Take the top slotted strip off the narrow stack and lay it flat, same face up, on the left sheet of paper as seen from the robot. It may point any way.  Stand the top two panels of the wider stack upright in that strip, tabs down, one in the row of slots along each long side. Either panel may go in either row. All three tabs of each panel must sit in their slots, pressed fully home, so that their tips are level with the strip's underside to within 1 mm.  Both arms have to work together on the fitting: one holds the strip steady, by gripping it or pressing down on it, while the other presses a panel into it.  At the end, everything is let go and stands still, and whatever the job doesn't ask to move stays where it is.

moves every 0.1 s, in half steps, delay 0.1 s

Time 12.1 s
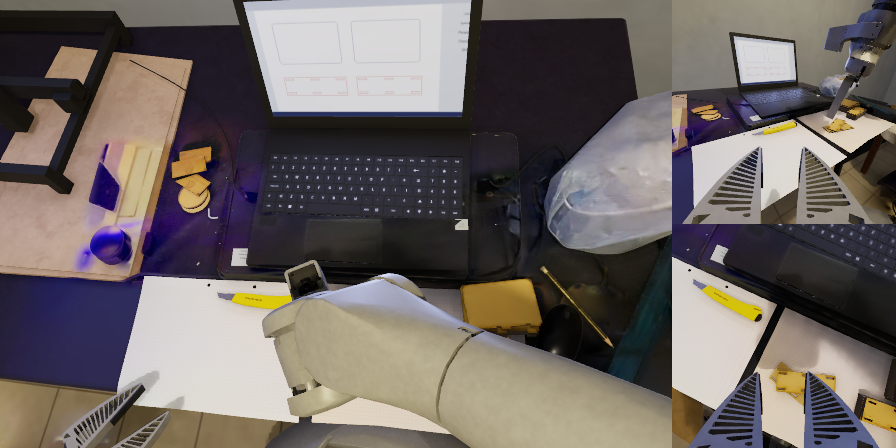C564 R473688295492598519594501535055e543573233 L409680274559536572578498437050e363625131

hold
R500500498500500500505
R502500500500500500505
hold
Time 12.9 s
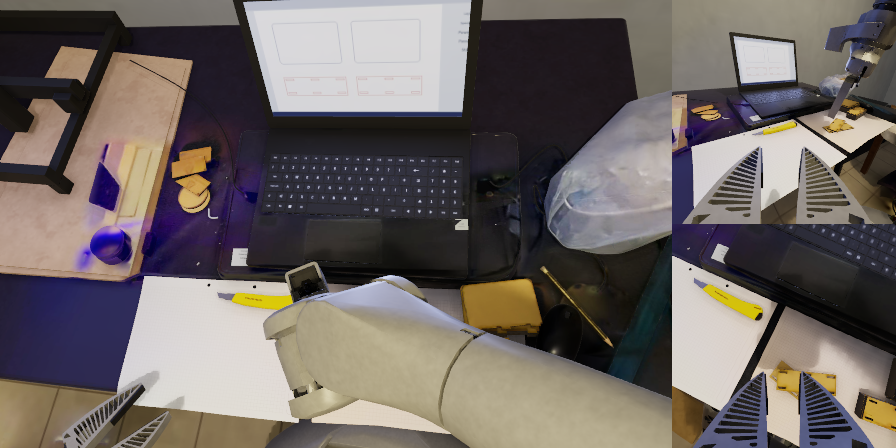C564 R473688295492598519594501535041e544573233 L409680274559536572578498437050e363625131

hold
R500500500500500500505
hold
R500500500500500500505
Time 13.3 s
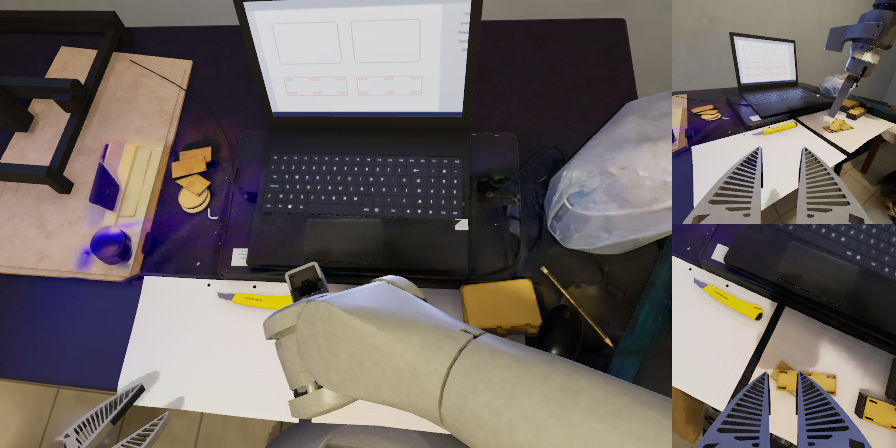C564 R473688295492598519594501535032e543573233 L409680274559536572578498437050e363625131

R500500500500500498505
hold
R500502498500500500505
hold
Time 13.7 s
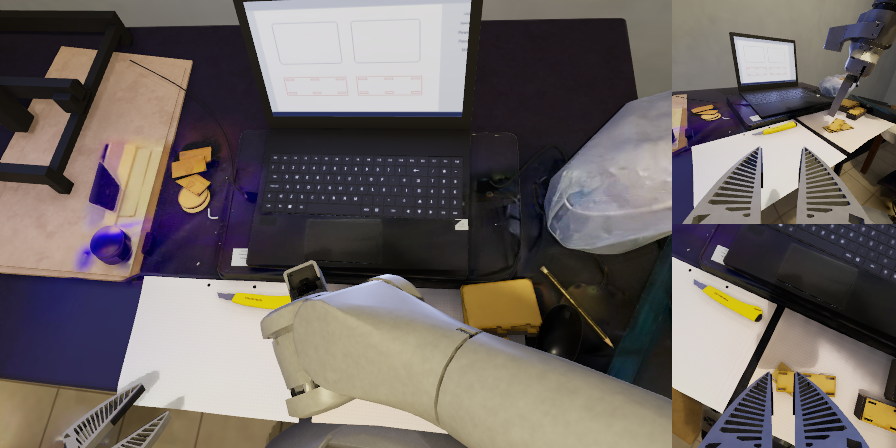C564 R473688295492598519594501535024e543573233 L409680274559536572578498437050e363625131

R499502496498500500505
R500502498500500500505
hold
R497502496498498500505
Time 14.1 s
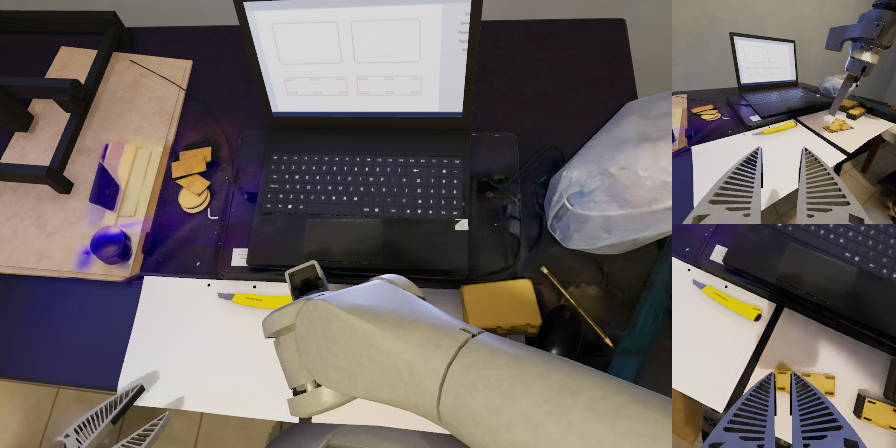C564 R473688295492598519594501535018e543573233 L409680274559536572578498437050e363625131

hold
R500502498500500500505
R500502498500500500505
hold
